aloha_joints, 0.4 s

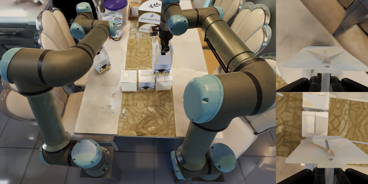R joints 99 -77 83 -95 -90 93, 552 -64 267, -1 0 -100, 99 12 -1, 10. L joints 85 -65 83 -108 -91 40, 659 362 159, 0 0 -100, 70 71 0, 10. Camera -146 49 942, 53 3 -85, 3 -100 -2
[1.482, -1.136, 1.444, -1.883, -1.583, 0.704, 0.12, 1.731, -1.346, 1.446, -1.666, -1.573, 1.627, 0.12]

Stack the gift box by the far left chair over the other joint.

[1.482, -1.136, 1.444, -1.883, -1.583, 0.704, 0.12, 1.805, -1.402, 1.513, -1.678, -1.572, 1.762, 0.12]
